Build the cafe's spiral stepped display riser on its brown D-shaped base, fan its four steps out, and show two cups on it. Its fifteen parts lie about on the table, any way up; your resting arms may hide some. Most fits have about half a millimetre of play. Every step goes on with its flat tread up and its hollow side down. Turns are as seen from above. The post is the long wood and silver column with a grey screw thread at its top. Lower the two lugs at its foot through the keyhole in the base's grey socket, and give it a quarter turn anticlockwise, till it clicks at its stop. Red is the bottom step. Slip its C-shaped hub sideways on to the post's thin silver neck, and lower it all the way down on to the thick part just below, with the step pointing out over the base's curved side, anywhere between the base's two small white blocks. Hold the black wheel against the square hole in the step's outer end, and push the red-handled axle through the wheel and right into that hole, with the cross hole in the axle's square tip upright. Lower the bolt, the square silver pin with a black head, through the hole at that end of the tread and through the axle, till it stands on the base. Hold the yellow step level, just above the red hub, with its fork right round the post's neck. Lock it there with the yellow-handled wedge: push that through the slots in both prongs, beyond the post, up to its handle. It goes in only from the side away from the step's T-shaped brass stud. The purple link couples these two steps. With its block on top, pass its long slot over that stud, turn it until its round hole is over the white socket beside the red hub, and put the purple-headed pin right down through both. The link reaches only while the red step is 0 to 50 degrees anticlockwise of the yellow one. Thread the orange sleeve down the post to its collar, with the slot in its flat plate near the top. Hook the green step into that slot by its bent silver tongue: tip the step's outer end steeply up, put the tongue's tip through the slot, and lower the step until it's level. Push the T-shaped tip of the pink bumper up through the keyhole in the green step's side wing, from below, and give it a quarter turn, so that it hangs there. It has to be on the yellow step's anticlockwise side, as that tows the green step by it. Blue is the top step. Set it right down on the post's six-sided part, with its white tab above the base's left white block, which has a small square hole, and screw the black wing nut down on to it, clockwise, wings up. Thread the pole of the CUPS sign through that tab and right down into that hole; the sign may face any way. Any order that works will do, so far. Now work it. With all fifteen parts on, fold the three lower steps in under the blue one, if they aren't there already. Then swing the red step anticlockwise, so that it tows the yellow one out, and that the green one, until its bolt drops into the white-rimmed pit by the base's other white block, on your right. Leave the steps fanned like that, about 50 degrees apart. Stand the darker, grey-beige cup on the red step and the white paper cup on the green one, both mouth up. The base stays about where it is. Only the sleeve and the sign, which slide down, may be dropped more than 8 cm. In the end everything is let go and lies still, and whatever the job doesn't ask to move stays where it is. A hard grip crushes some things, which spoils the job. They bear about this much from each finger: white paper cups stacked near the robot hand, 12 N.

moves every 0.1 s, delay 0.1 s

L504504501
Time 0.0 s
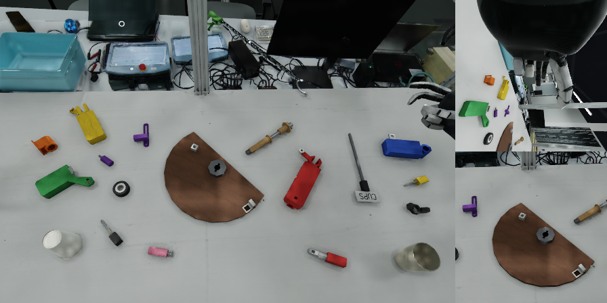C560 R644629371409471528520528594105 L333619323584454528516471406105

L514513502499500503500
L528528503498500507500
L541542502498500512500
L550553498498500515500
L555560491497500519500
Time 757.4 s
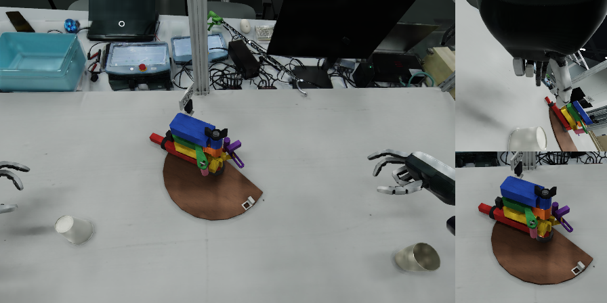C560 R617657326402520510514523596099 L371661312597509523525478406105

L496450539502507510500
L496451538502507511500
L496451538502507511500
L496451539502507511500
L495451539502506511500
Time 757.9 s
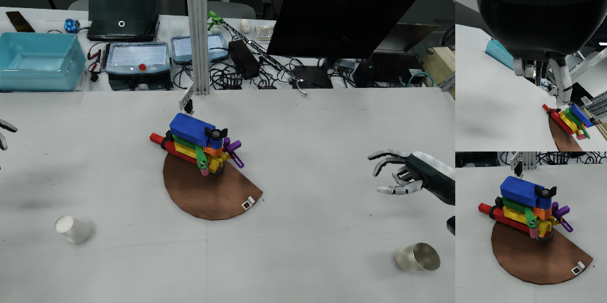C560 R617657326402520510514523596099 L369639329596525513517484403105

L496469525501504507500
L498486511501502503500
hold
hold
hold
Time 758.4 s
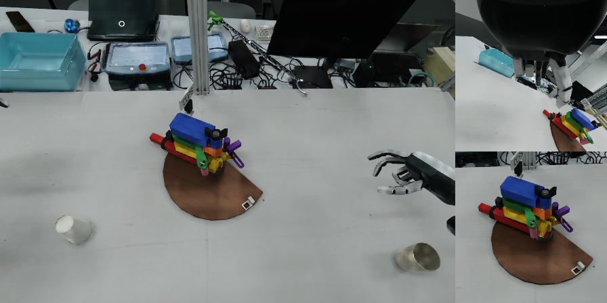C560 R617657326402520510514523596099 L367629337594532509514487402105

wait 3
L502503503
L504510513500501503500
L509521528501503505500
L515532544501505508500
L523541555502507510500
L532548564503509513500
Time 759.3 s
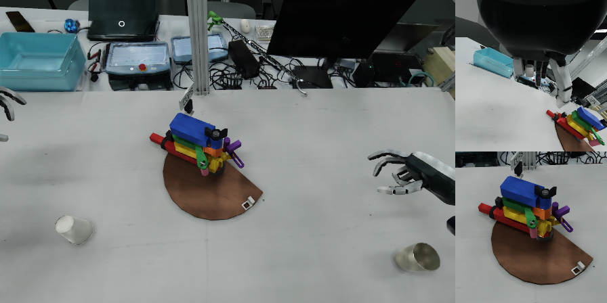C560 R617657326402520510514523596099 L371637348592538505510489401105

L541553569504510514500
L550557572504510515500
L560558571504511515500
L568557568504512516500
L574555562504512516500
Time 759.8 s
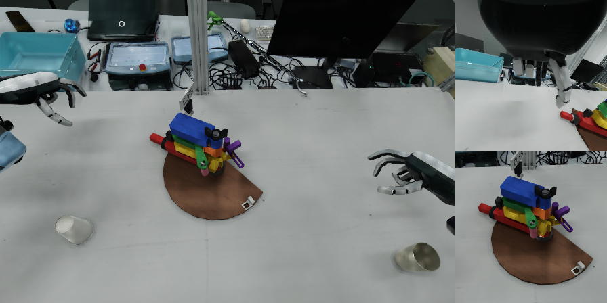C560 R617657326402520510514524596099 L392662379581558494496495400105

L578550554504512516500
L580546544504512515500
L579539535504511514500
L574533527504510512500
L567526520504509510500
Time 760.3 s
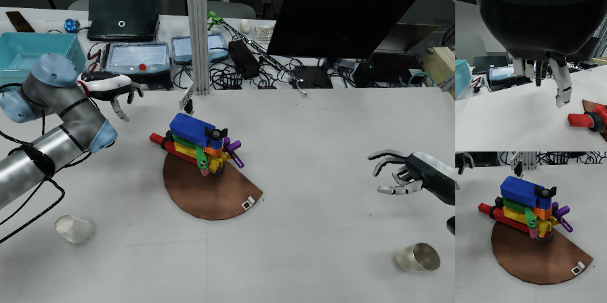C560 R617657326402520510514524596099 L426683400563576485479499402105

L556520513503508509500
L542514508503505507500
L526508504502503504500
L512504502
L504501500
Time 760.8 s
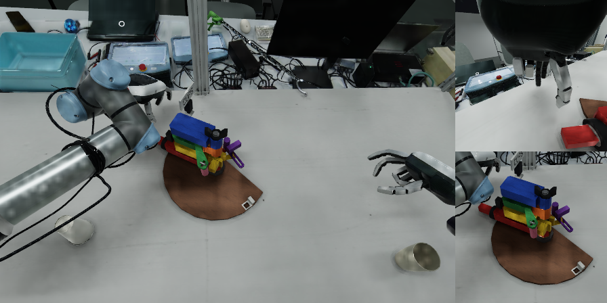C560 R617657326402520510514524596099 L446690405553583484470500405105

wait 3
L501504500
L501508500
L501511500
L500511500
L500510500
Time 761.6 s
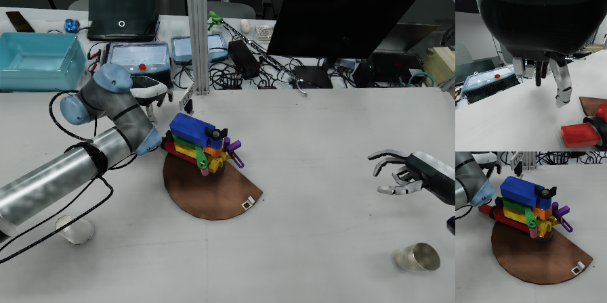C560 R617657326402520510514524596099 L447693405553583484470500405105

L500509500
L501506500
L501506500
L500505501
L500506501
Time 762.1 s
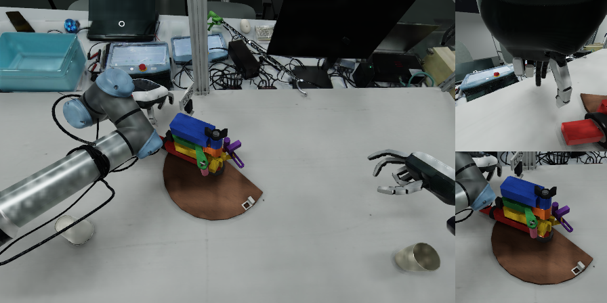C560 R617657326402520510514524596099 L447697404553583484470500405105

L500505501
L501505500
L500504500
L500504500
L500503500
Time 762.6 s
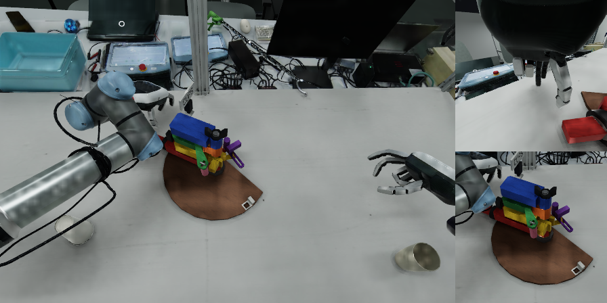C560 R617657326402520510514524596099 L447699405553583484470500405105

L500503500
L500503500
L500503501
L501503500
L500503500
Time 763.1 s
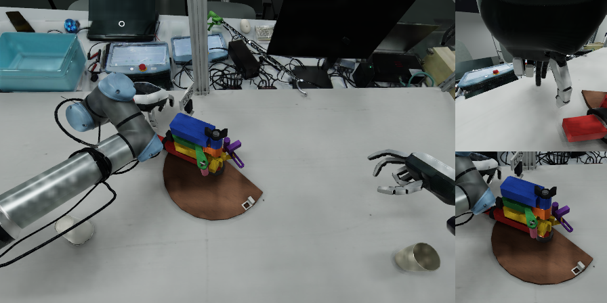C560 R617657326402520510514524596099 L447700405553583484470500405105

L500503500
L499504501
L499504500
L501503500
L501502500
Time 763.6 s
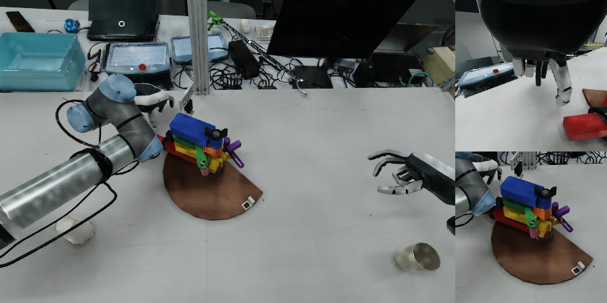C560 R617657326402520510514524596099 L447701405553583484470500405105

hold
hold
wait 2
L497500495
L495500489
L492501485
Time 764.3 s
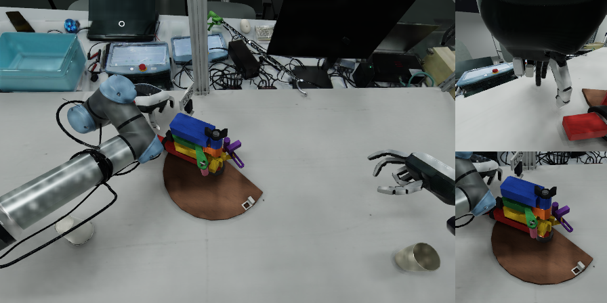C560 R617657326402520510514524596099 L447702404553583484470500405105

L493502490
L493501490
L493501488
L491501484
L491502484
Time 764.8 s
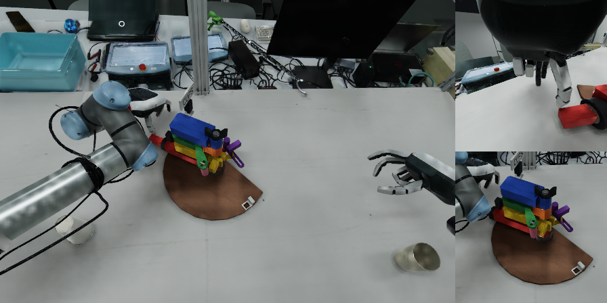C560 R617657326402520510514524596099 L444701399553583484470501405105

L491501484
L492501486
L492501486
L493502485
L493501483
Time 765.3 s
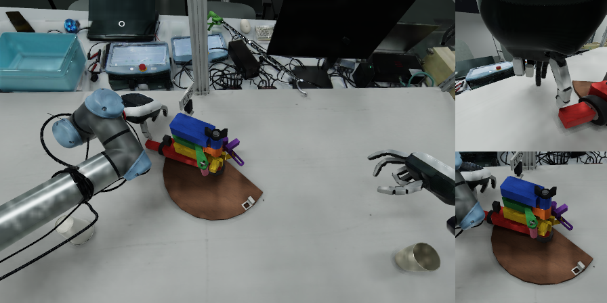C560 R617657326402520510514524596099 L441701392553583484470500405105

L493501483
L493501483
L493501485
L494501485
L495501485
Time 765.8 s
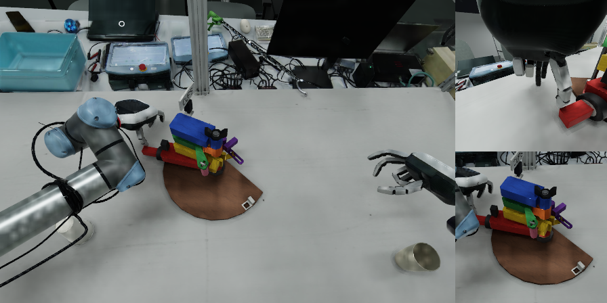C560 R617657326402520510514524596099 L439701385553583484470500405105

L495501483
L495501483
L495501482
L496501485
L496501485
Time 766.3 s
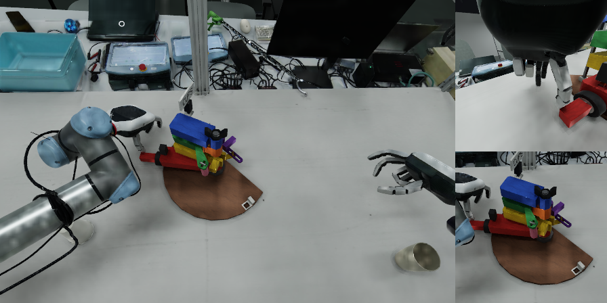C560 R617657326402520510514524596099 L438701378553583484470500405105

L497501485
L497501482
L497501482
L497501482
L497501485
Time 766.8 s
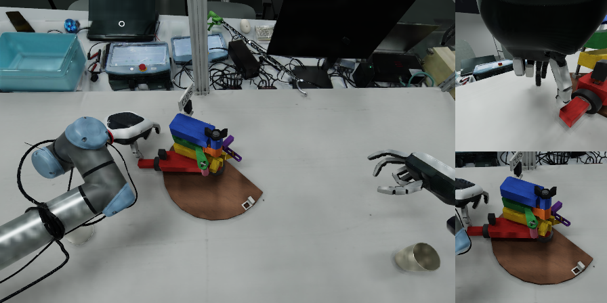C560 R617657326402520510514524596100 L437701371553583484470500405105

L498501485
L499501484
L500500482
L500500482
L499500483
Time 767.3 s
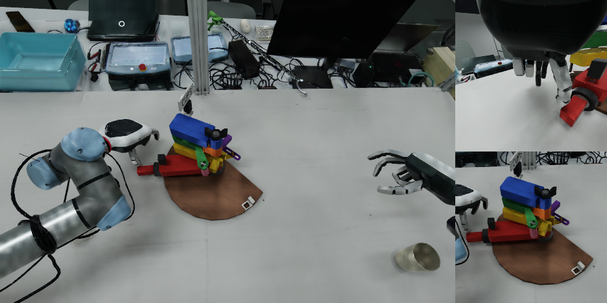C560 R617657326402520510514524596100 L437702364553583484470500405105

L499501485
L500501485
L501501485
L501500483
L501500483
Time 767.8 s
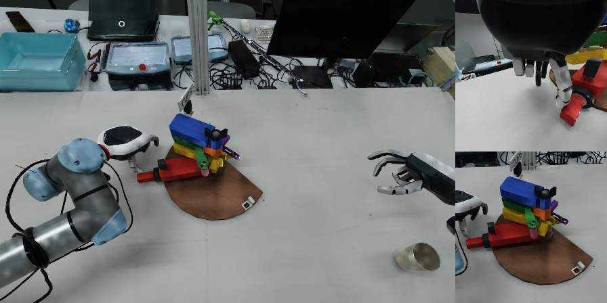C560 R617657326402520510514524596100 L438702357553583484470500405105

L502500483
L501501485
L502501485
L502500485
L504500484
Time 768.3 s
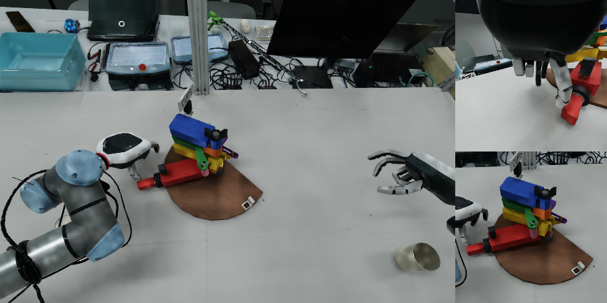C560 R617657326402520510514524596100 L439702351553583484470500405105

L504500484
L504501483
L503500485
L503500486
L504500486
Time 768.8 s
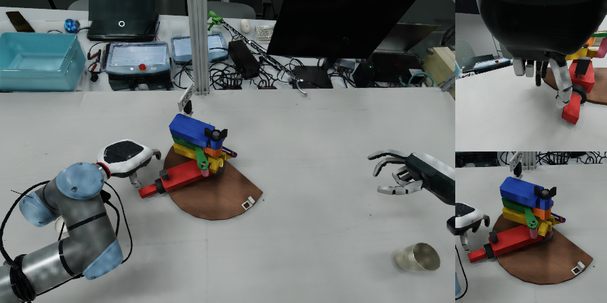C560 R617657326402520510514524596100 L442702344553583484470500405105

L506500485
L506500484
L506500485
L504501486
L505500487
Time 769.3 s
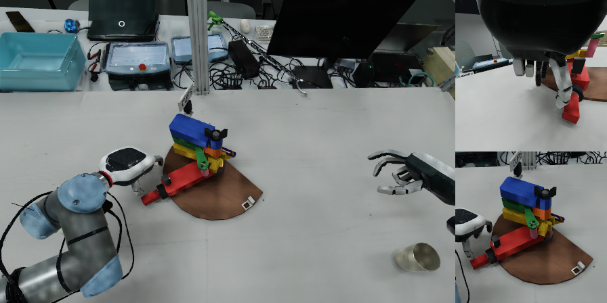C560 R617657326402520510514524596100 L445701337553583484470500405105

L506500486
L508500485
L508500486
L507500486
L506499488
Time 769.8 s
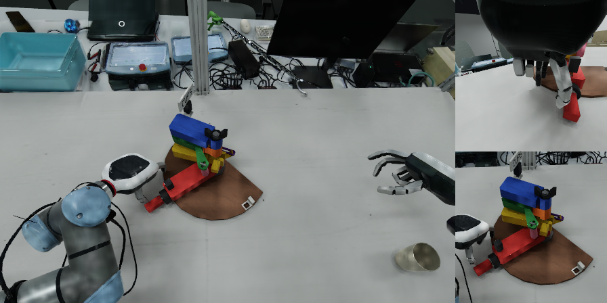C560 R617657326402520510514524596100 L448702331553583484470500405105

L506497487505500500500
L506496487509500499500
L507495486513500499500
L506496489510499499500
L506495489511499499500
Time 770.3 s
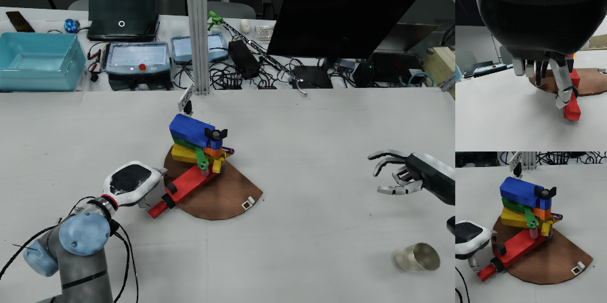C560 R617657326402520510514524596100 L452700326554584493470511405105

L506494488512499499500
L507494486514500499500
L505496489510500499500
L505496490510500499500
L506495490510499499500
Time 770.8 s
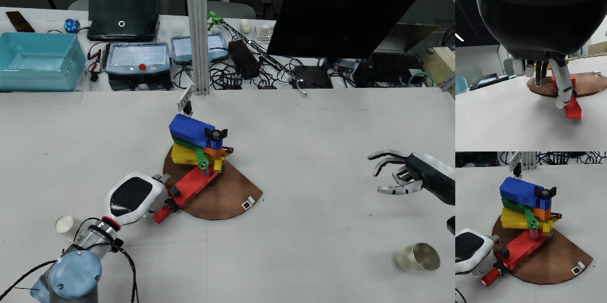C560 R617657326402520510514524596100 L455698320555583508471528408105

L508495487513499499500
L506496489510499499500
L506496489510501499500
L507496490510502500500
L509496488512503500500
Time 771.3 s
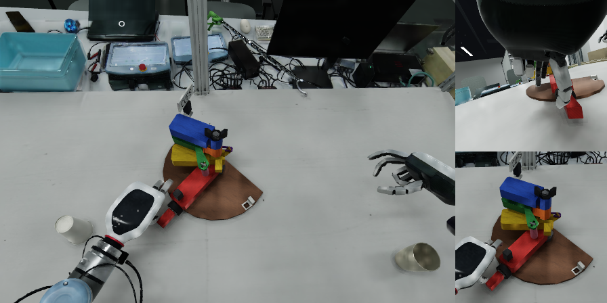C560 R617657326402520510514524596100 L459696316557579522472543414105

L507497490510502500500
L507498490508505500500
L508499490507508501500
L511499489507511502500
L509499491506509502500
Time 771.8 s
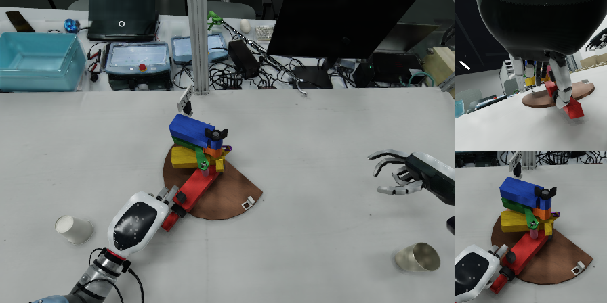C560 R617657326402520510514524596100 L463694311559575528466555424105

L509499491506508502500
L509499491507508501500
L511499490508510501500
L509499491507509501500
L508499492507509502500
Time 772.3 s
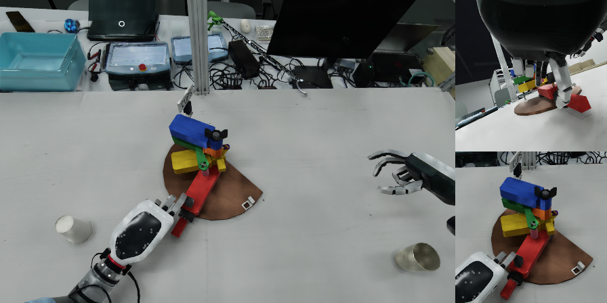C560 R617657326402520510514524596100 L468694306562573527455562436105

L508499492507509502500
L510499491508510502500
L508499493507508501500
L508499494506508502500
L508500493506508502500
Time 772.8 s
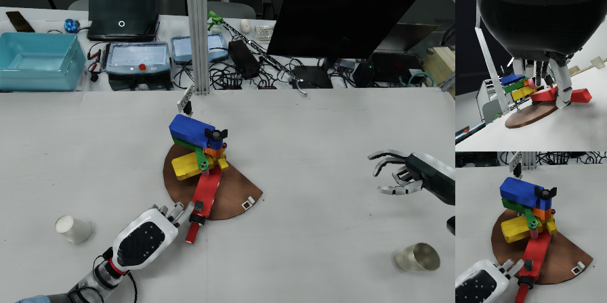C560 R617657326402520510514524596100 L473693302565572526446567450105

L510499492506509503500
L509500492506508502500
L511500495503507504500
L512502496500505506500
L514501497498504507500
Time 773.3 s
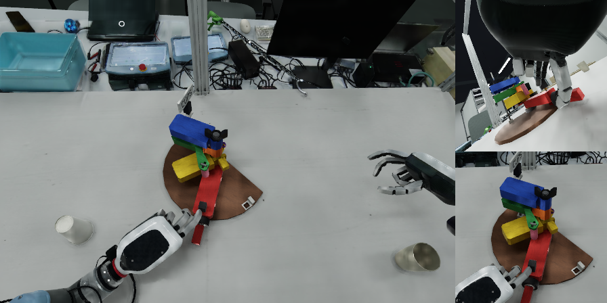C560 R617657326402520510514524596100 L478694298564573523437568462105

L515500497497503507500
L515501497497504507500
L511500498498503505500
L510500499498503505500
L511500499498503506500
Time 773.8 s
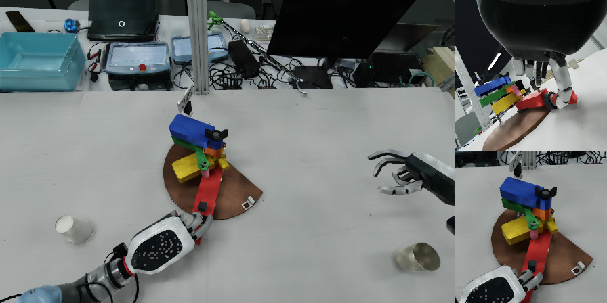C560 R617657326402520510514524596100 L485694296558580516429559463105

L515500498497503507500
L515501498497504507500
L515501498497504507500
L510500499498503505500
L510499499499501503500
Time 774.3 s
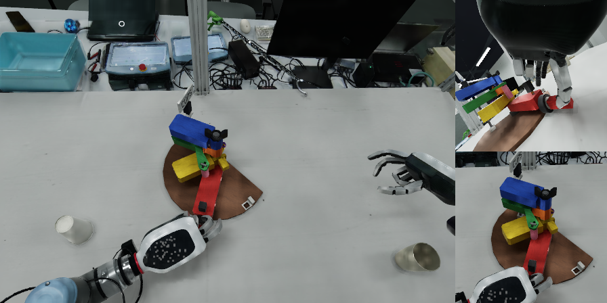C560 R617657326402520510514524596100 L491695294550586509421550465105

L511500499500501502500
L516500498499501503500
L516502497499501503500
L515502497499501503500
L513502497
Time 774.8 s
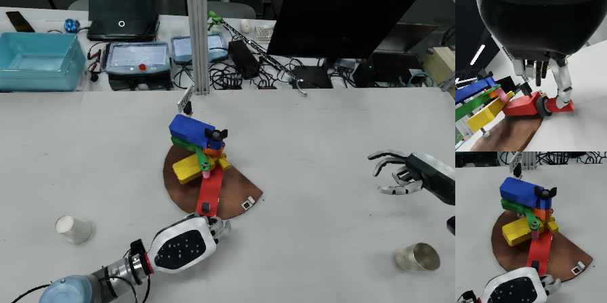C560 R617657326402520510514524596100 L497695293547588507418546465105

L513502498
L514501498
L515501499
L515501499
L515501499
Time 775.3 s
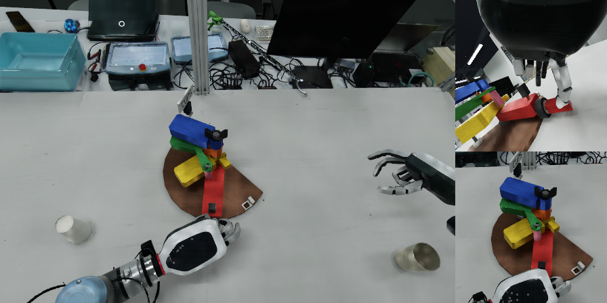C560 R617657326402520510514524596100 L504695292546589507418545466105

L513501499
L513501499
L514501500
L516501500
L516501501
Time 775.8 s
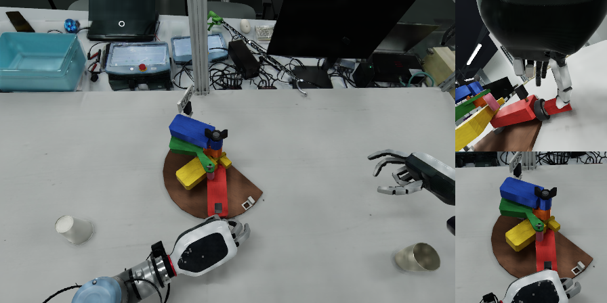C560 R617657326402520510514524596100 L511695291546589507418545466105

L516501501
L513501501
L513501501
L513501502
L516501503
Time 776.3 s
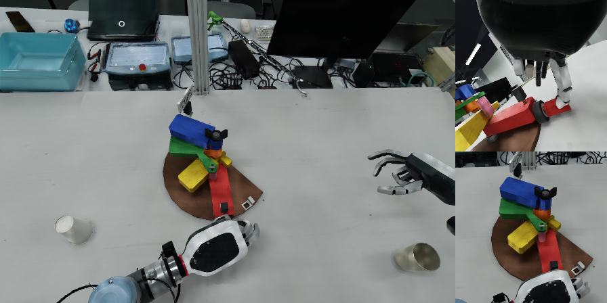C560 R617657326402520510514524596100 L518695292546589507418545466105

L516501503
L516501503
L513501503
L513501504
L513501504
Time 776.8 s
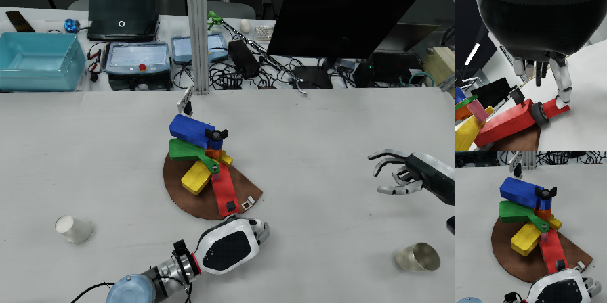C560 R617657326402520510514524596100 L525696293546589507418545466105

L515501505
L515500506
L515500507
L512500507
L512500507
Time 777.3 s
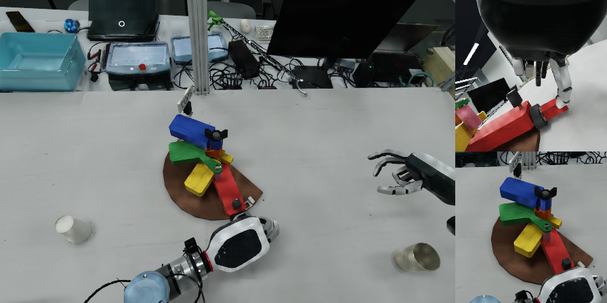C560 R617657326402520510514524596100 L532696294546589507418545466105

L511500508
L512500508
L510501508
L510500507
L509500507
